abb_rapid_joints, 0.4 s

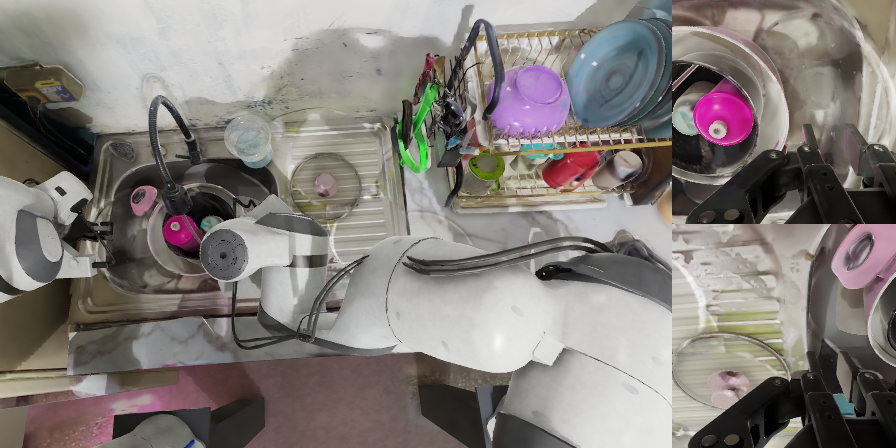R joints 54 28 1 -109 -34 143 85, 424 137 256, 36 -3 -93, 9 100 0, 20. L joints 0 -2 14 -152 -6 157 20, 439 493 261, 11 -1 -99, 3 100 0, 26. Camera 164 9 1101, 30 -2 -95, -7 -100 0
T_ROB_R: MoveAbsJ [53.6,28.3,1.3,-109.1,-34.2,143.2,85.3], vmax, fine, tool0;
T_ROB_R: g_MoveTo 19.6;
T_ROB_L: MoveAbsJ [-0.1,-1.6,13.7,-151.9,-5.8,156.7,19.7], vmax, fine, tool0;
T_ROB_L: g_MoveTo 26.5;

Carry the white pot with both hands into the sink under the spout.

T_ROB_R: MoveAbsJ [53.5,28.3,1.5,-109.1,-34.2,142.8,85.5], vmax, fine, tool0;
T_ROB_R: g_MoveTo 19.3;
T_ROB_L: MoveAbsJ [-0.1,-1.1,13.7,-151.7,-5.9,156.9,19.8], vmax, fine, tool0;
